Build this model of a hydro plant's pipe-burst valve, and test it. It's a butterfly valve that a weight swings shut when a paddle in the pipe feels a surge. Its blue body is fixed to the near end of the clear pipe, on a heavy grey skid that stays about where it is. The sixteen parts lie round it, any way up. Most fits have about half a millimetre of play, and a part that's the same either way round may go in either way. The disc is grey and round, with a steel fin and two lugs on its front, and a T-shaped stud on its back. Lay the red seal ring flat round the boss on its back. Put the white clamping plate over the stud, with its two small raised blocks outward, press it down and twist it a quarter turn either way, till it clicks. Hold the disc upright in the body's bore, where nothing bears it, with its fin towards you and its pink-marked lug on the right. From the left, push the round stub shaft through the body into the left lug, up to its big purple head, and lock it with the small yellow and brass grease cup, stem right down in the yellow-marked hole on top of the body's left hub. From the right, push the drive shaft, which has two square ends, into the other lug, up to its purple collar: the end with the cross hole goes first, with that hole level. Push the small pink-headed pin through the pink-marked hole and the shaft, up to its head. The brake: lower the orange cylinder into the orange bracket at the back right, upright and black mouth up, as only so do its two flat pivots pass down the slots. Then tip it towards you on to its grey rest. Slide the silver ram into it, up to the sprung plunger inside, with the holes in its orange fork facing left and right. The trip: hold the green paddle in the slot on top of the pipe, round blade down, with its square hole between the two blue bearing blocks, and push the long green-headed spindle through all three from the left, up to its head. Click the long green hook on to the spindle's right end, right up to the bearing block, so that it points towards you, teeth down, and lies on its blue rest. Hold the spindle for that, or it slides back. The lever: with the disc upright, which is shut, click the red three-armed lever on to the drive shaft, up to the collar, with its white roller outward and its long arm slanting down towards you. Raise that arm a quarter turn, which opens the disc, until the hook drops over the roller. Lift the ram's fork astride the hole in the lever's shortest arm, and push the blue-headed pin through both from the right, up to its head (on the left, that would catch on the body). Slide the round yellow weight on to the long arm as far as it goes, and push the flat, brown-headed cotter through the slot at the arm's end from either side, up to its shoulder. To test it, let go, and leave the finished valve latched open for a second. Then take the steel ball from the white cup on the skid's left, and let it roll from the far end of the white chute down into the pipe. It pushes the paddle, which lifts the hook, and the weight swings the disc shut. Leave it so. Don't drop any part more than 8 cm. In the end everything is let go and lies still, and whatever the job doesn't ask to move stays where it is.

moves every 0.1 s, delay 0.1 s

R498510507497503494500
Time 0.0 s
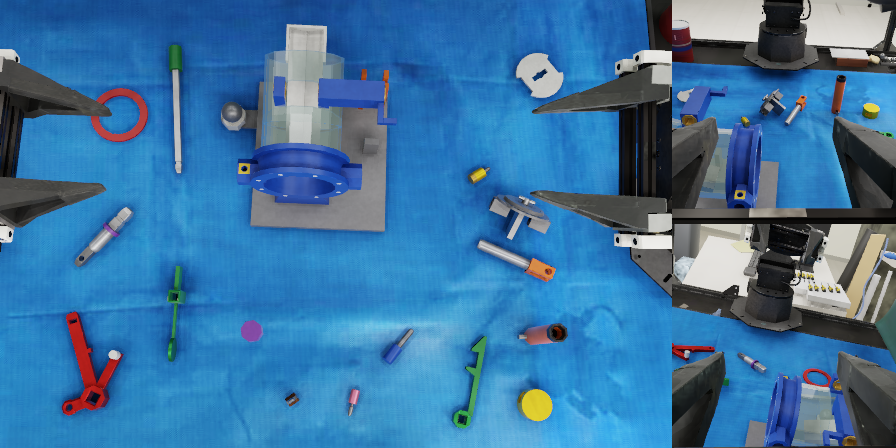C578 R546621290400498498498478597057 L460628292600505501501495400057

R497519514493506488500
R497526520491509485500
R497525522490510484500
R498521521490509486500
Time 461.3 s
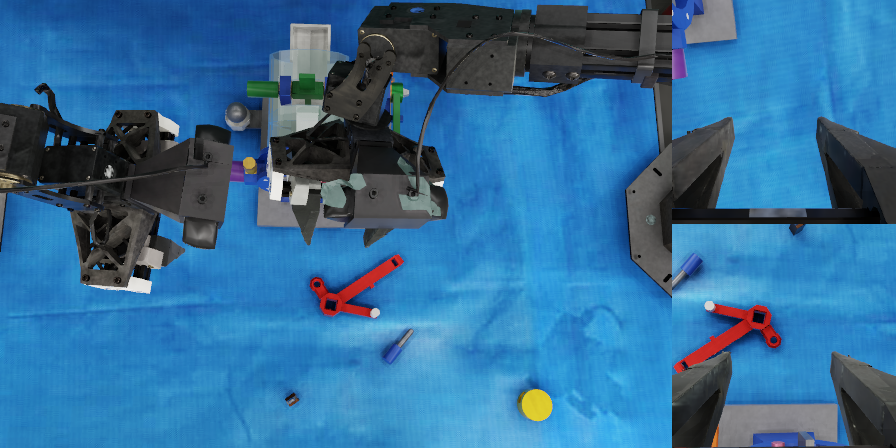C578 R508657277487581443402481495049 L472656282533594495490498401039

R496499485510482509500
R496499485511482508500
R496499485510482508500
R496497489506488506500
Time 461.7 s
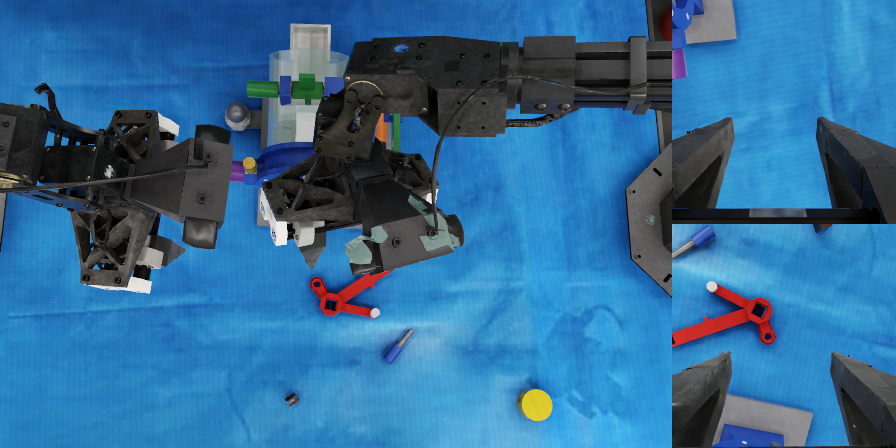C578 R509660273493587452408476470049 L472656282533594495490498401039

R496496489506489505500
R496497491506489505500
R496496490506488506500
R496497488506488506500
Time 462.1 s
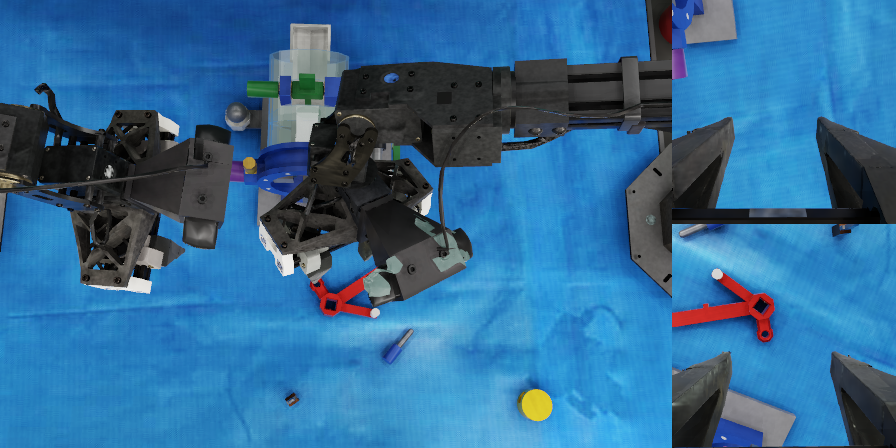C578 R509661271497591459414476454049 L472656282533594495490498401039

R495498489507487506500
R495497489506488506500
R495495491503493505500
R495493494501497504500
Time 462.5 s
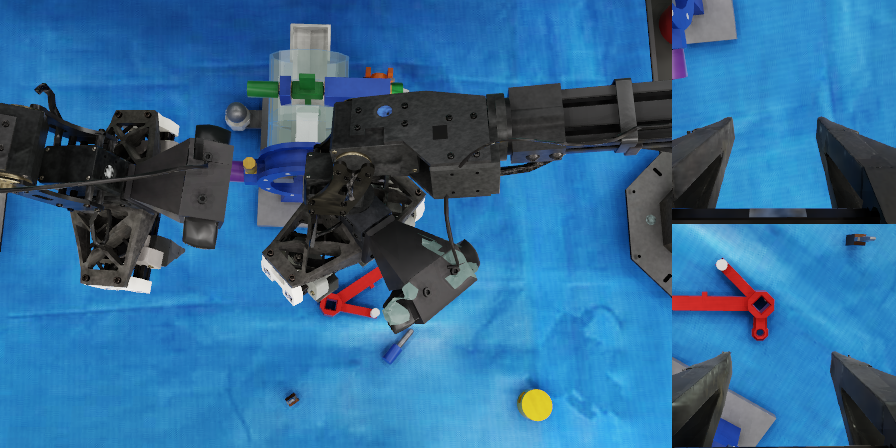C578 R509663269499594465423477440049 L472656282533594495490498401039

R494493495500499503500
R495492495
R495492495
R495493495
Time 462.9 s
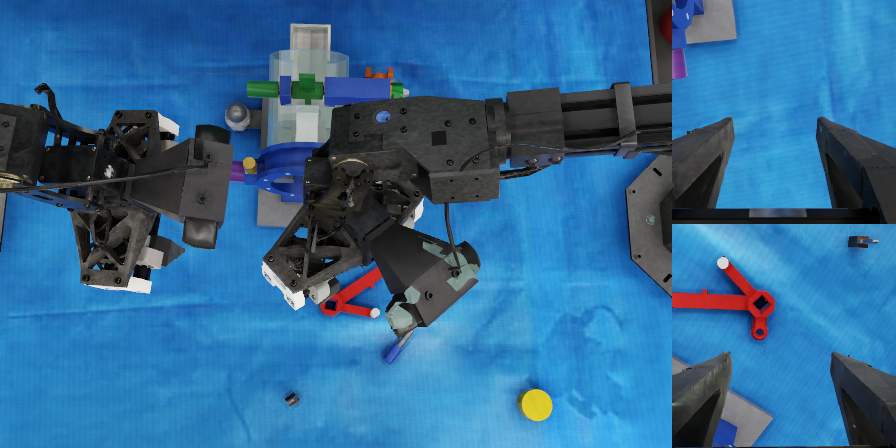C578 R509663269499594466424477439049 L472656282533594495490498401039

R496494495
R498495496
R499497498
R499498500
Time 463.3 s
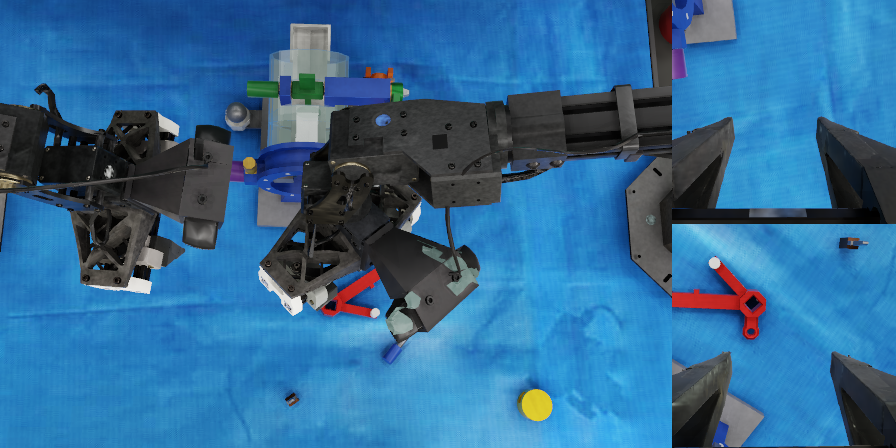C578 R508662268498594466425476438049 L472656282533594495490498401039

R500498500
hold
hold
hold
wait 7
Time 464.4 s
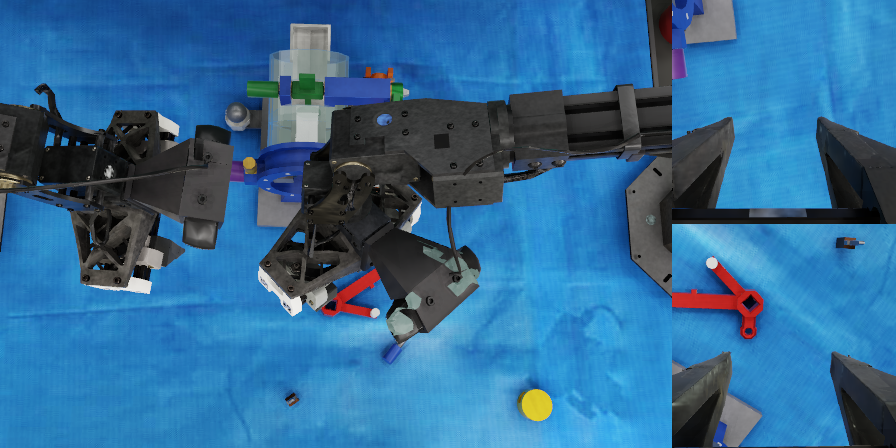C578 R508661268497594466425475438049 L472656282533594495490498401039

hold
R500503497504493502500
R501506495508486504500
R500509492510481505500
R499511490510480505500
R498514492511480504500
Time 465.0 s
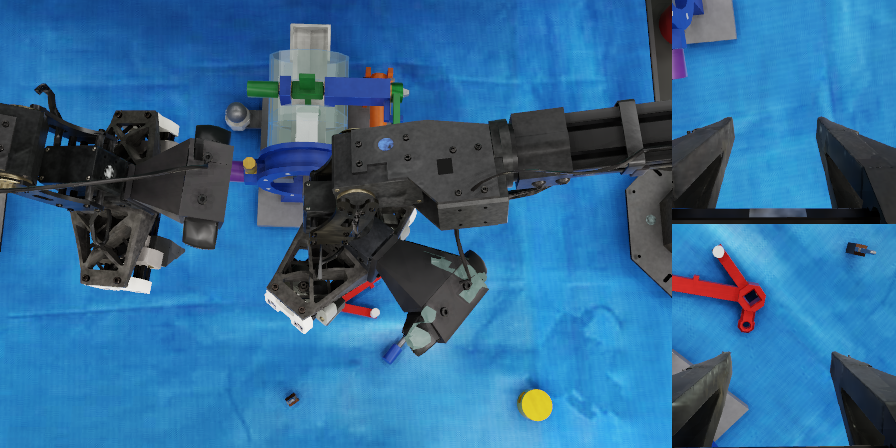C578 R509662266497596473437477426049 L472656282533594495490498401039

R498517494511480504500
R497523496511480503500
R497527497511480503500
R499536501511481501500
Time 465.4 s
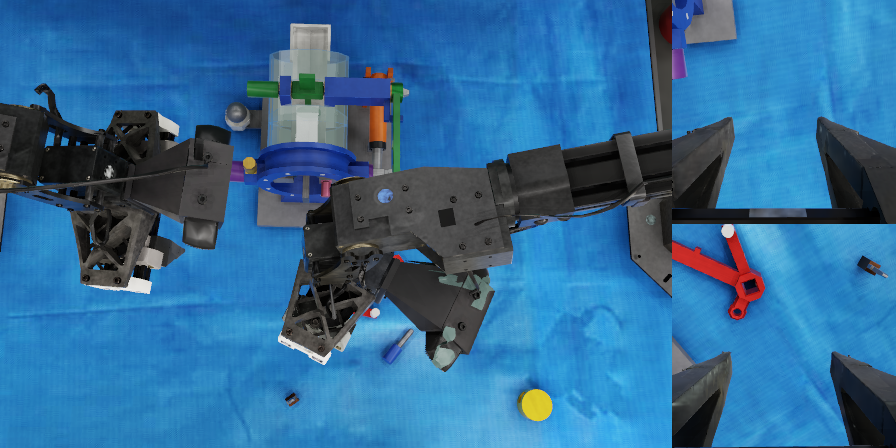C578 R508666264496599484458484411049 L472656282533594495490498401039

R501540504510483500500
R502538505508486499500
R503533505506491499500
R504529506504494498500
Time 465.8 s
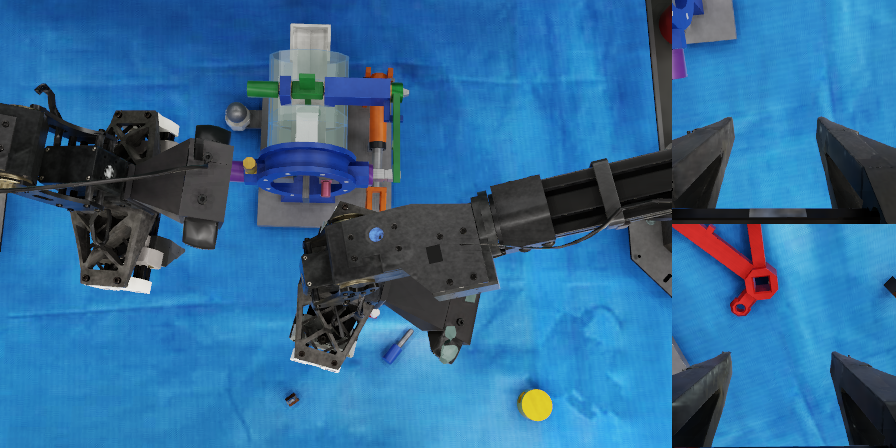C578 R507675265494600493475491404049 L472656282533594495490498401039

R505526505503495498500
R505524505502496498500
R504522505502497498500
R504520506502497498500
